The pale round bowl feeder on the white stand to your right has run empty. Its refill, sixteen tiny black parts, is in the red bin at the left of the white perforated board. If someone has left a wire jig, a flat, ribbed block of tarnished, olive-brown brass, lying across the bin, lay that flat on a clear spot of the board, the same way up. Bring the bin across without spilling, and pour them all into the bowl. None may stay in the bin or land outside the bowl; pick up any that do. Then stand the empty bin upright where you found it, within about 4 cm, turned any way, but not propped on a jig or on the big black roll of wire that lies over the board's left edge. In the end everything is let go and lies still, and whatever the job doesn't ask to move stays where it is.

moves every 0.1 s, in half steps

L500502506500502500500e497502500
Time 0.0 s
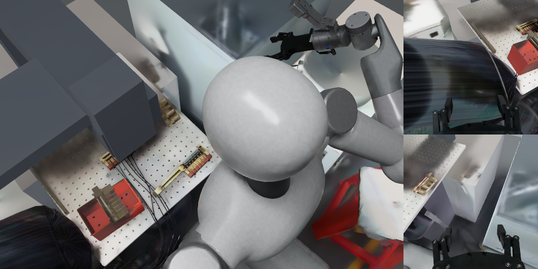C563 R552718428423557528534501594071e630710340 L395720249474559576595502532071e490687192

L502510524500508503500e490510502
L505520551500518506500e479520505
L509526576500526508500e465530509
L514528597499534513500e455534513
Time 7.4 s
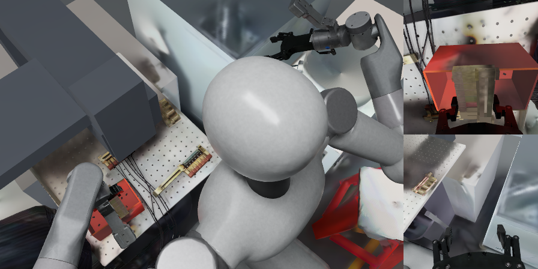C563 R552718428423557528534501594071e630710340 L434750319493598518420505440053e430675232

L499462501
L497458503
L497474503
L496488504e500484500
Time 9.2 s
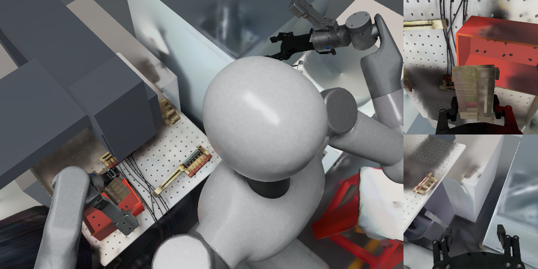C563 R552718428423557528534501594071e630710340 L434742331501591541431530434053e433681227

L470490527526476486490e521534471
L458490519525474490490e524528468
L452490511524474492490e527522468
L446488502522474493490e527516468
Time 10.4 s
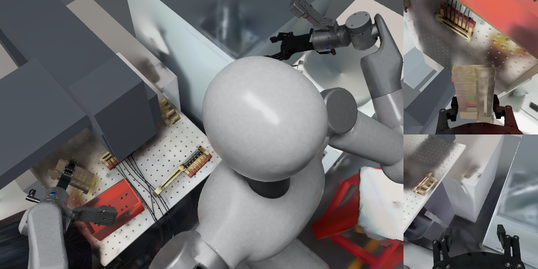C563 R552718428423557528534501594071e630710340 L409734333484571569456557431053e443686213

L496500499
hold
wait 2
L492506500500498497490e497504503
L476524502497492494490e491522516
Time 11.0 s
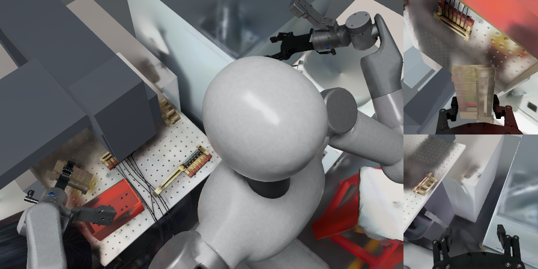C563 R552718428423557528534501594071e630710340 L407735333483572568459557429053e443688215

L459548509491488489490e479544535
L454572520486486482490e469560558
L459590536479488481490e460564583
L474598549472494483490e454558607
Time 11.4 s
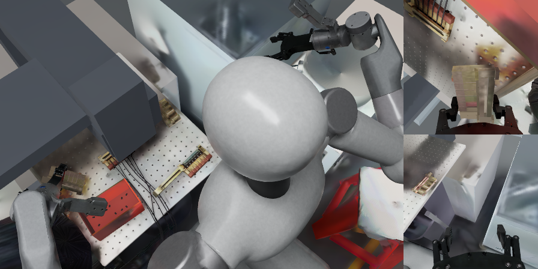C563 R552718428423557528534501594071e630710340 L398752336486582555472550418053e436698228

L487594561467502486490e452542624
L493580564460506493490e454522637
L493558558458510502490e461500640
L488530551458512508490e472484632
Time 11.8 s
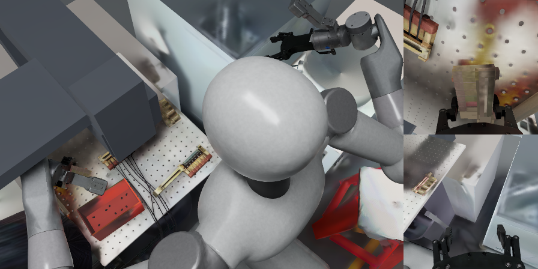C563 R552718428423557528534501594071e630710340 L396768347491595529470525408053e428702253

L482510538461510513490e481474616
L481494529471508514490e490472588
L487490518483504509490e495480553
L495494509493502505490e500492521
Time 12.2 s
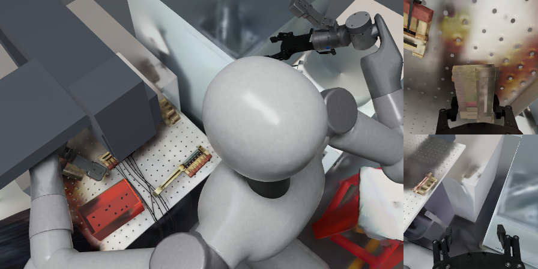C563 R552718428423557528534501594071e630710340 L393767351484598512465506406053e426698269

hold
hold
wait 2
L500510500
L500518500
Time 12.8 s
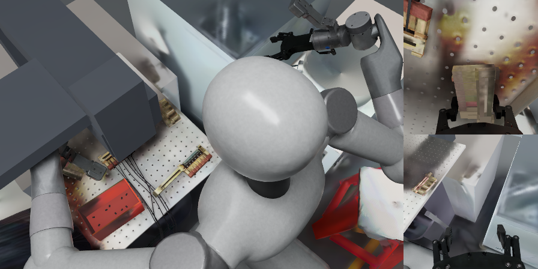C563 R552718428423557528534501594071e630710340 L392768351483598511465505406053e426697270

L503520500
L503520500e493478502
L503518500e492470500
L493510493
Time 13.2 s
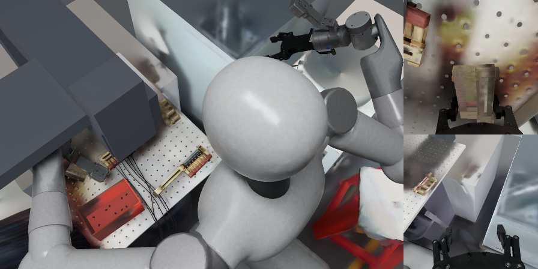C563 R552718428423557528534501594071e630710340 L393772352484598511464505407053e425695271

L496506496
L499506499
L499506499500498500518e497486500
L499504499500500500518e497486500
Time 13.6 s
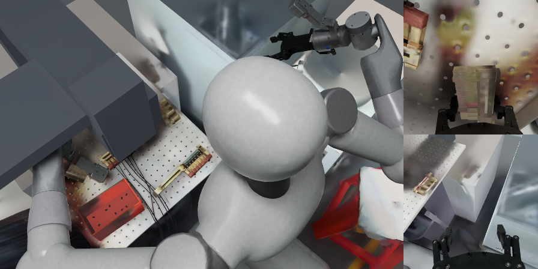C563 R552718428423557528534501594071e630710340 L393773352484598511465505407061e425694271

L497500497500500500514
hold
hold
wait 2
L500488500
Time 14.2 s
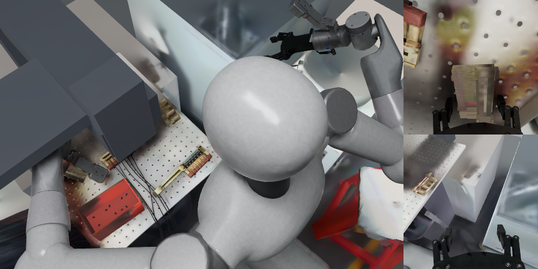C563 R552718428423557528534501594071e630710340 L393773351484598511465505406070e425693271

L500476500
L500468503
L500468503e491464498
L500480503e493468499
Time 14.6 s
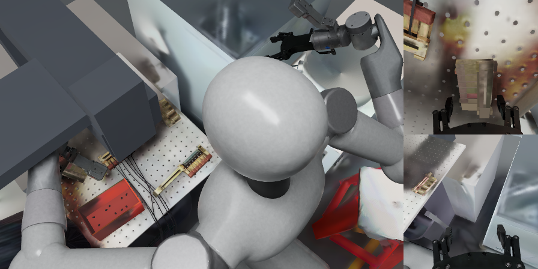C563 R552718428423557528534501594071e630710340 L393768352485598511465506406070e424690270

L496488499
hold
hold
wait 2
L500502497505498494500e500504492
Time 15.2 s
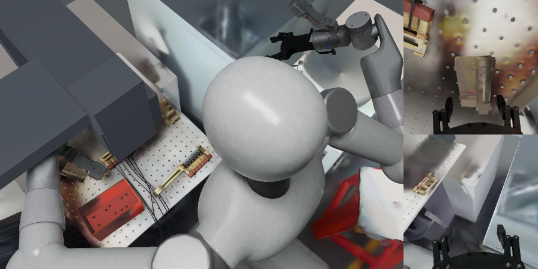C563 R552718428423557528534501594071e630710340 L393767352485598512465506406070e424688269

L502502489519494477500e500512465
L499494477536486454500e503520435
L481468464553478445500e509524410
L457430452566474446500e515522395
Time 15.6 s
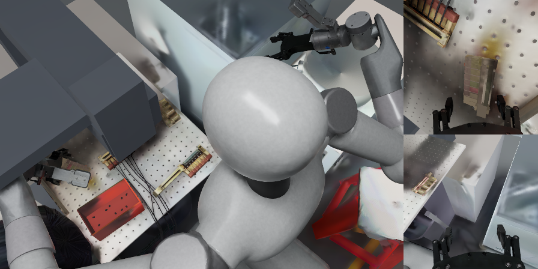C563 R552718428423557528534501594071e630710340 L393761348514589543482545412070e425691256

L435394438574470454500e522514393
L422374426574470467500e525506401
L427382423559476480500e525498422
L452422443535484491500e516498453
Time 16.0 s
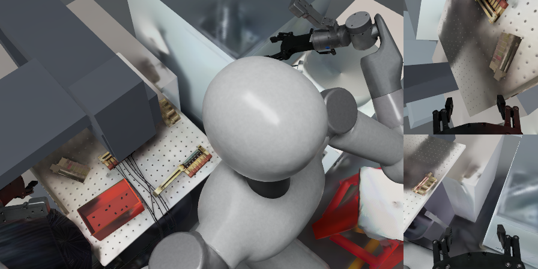C563 R552718428423557528534501594071e630710340 L379737335519556581509581442070e429692239

L480470474514494497500e508500480
L497498494
hold
hold
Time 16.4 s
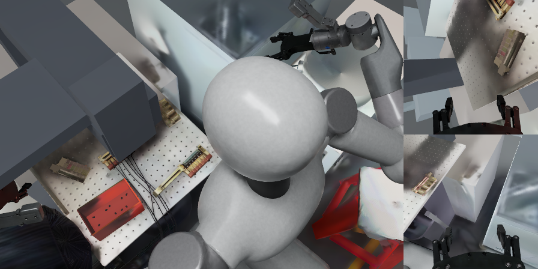C563 R552718428423557528534501594071e630710340 L378735333519552583510583446070e429692237

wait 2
R496502499e500502500
R488510495499496501500e496506502
R475522488496492504500e492514503
R461532481496488507500e489520503
R448538474495484509500e485526505
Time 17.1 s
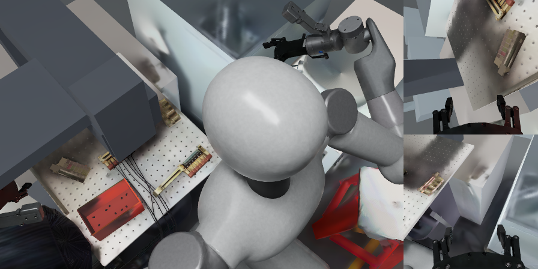C563 R547722426420556523529503596071e629712341 L378735333519552583510583446070e429692237

R435544465493480510500e480530507
R423546454494476513500e476534508
R411546443492474515500e473538508
R401542431494470516500e468540511
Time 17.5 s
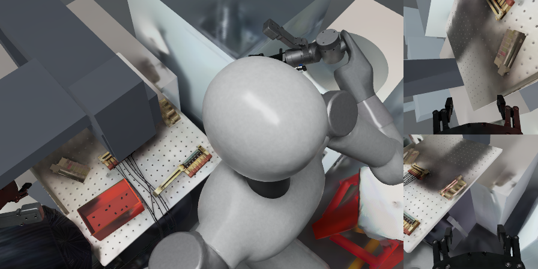C563 R530732415413549504510510599071e623720343 L378735333519552583510583446070e429692237

R393536418495466517500e465540514
R388530406495464520500e462540514
R388520395497462521500e460540517
R390512383497458521500e458540519
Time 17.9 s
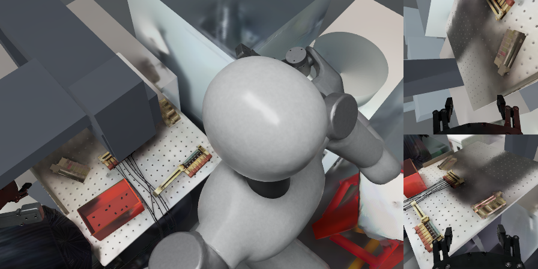C563 R507738395409537479482511598071e616728346 L378735333519552583510583446070e429692237

R394502373500456521500e456538522
R402494367501458523500e454536520
R415486362502458524500e456532519
R426480362504458522500e456530522
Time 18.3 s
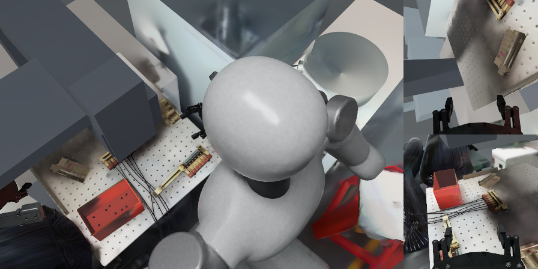C563 R488737368415524453453504588071e608734350 L378735333519552583510583446070e429692237

R440478364505458521500e456526522
R454476369505460521500e457522520
R469476380504464520500e463518517
R480478392504468517500e467516516
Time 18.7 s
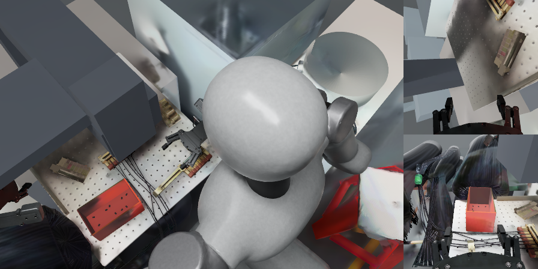C563 R480733342428515432431493572071e600739354 L378735333519552583510583446070e429692237

R487482407505472515500e471512514
R492486425505478513500e475510512
R496490445503484508500e482508508
R499492469502490504500e487504505
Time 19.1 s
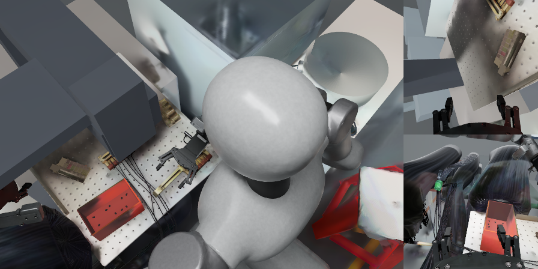C563 R479731329437512423422486561071e596740356 L378735333519552583510583446070e429692237

R499496489e494502503
hold
hold
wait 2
R488504495499502499500e493504496
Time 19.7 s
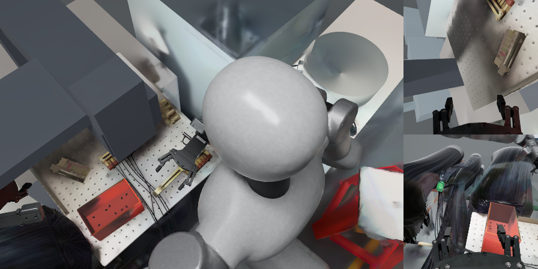C563 R478731328438512423422486561071e594741356 L378735333519552583510583446070e429692237

R454514482495508490500e474512493
R415528466492518479500e449520488
R390538446495520473500e427524485
R385546427502520472500e413524483
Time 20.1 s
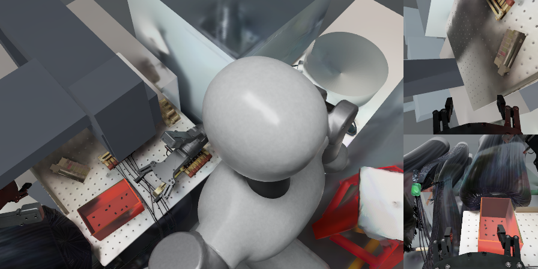C563 R463737322431519430428498570071e586744354 L378735333519552583510583446070e429692237

R393546421513518474500e407518483
R414538425519516479500e414512484
R436524439518512486500e430506488
R463514461512506492500e454502494
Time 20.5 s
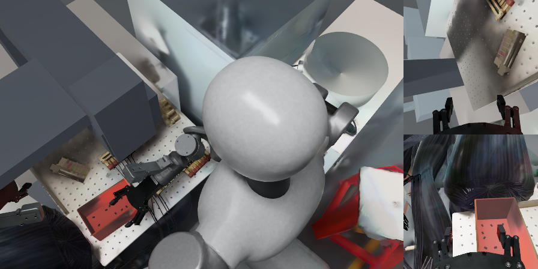C563 R444747307428539443438501579071e569747351 L378735333519552583510583446070e429692237

R485504484506502497500e480500498
hold
hold
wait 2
R493510502500500500484
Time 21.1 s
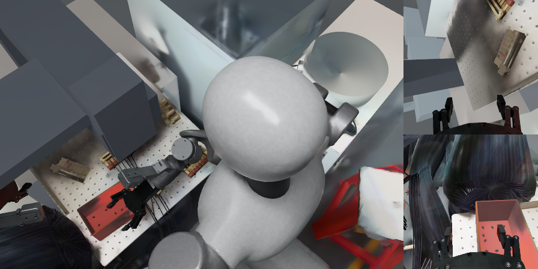C563 R443747306428540444439500579068e566747351 L378735333519552583510583446070e429692237

R487520502500500500484
R490514502500500500489
R493514502500502500477
R490520502500502500479e500498521
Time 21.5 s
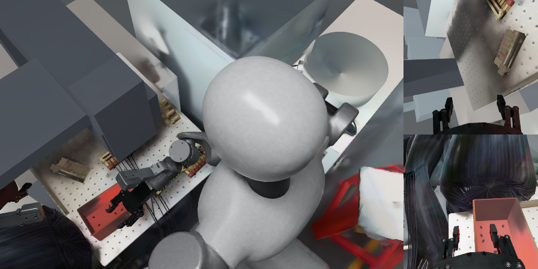C563 R441751306427540444439500579043e566747351 L378735333519552583510583446070e429692237

R494520500500500500487e497498527
R500516503503498500482
R500510500500500500484
R500506500500500500470
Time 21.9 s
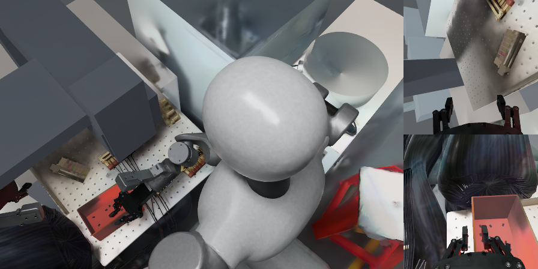C563 R440753306427541445439500579016e565747354 L378735333519552583510583446070e429692237

R503504500500500500478
R503502500500500500490
hold
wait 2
R503486500
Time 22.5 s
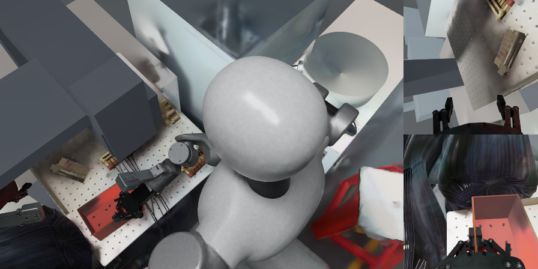C563 R440753306427541445439500579003e565747354 L378735333519552583510583446070e429692237

R504468501
R507446501e488496525
R510434504e487496529
R506458505
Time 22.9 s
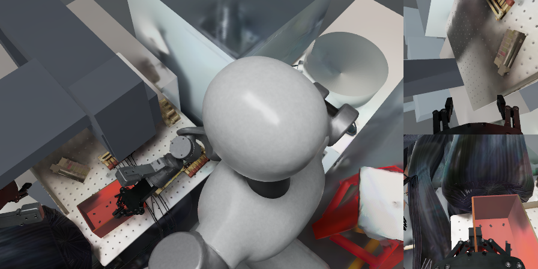C563 R442744307428541445439500579003e564746357 L378735333519552583510583446070e429692237

R500482500
hold
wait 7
R512496505493498502497e514500502
R541490521482492505497e550500502
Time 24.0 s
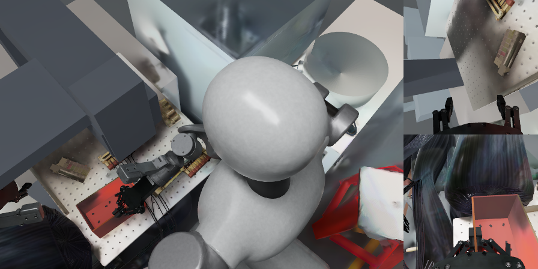C563 R443742307428539443438501579003e564746357 L378735333519552583510583446070e429692237

R577486543473488508497e592496503
R606478559472486513497e616486503
R620474561478484518497e622476503
R613476552487484518497e605470504
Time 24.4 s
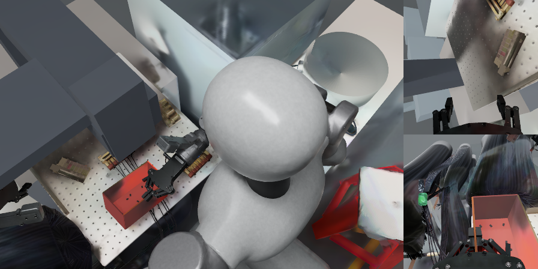C563 R465735317434517427427507568003e586743358 L378735333519552583510583446070e429692237

R578488533495490509497e568476503
R533500514e530488500
R509502502
hold
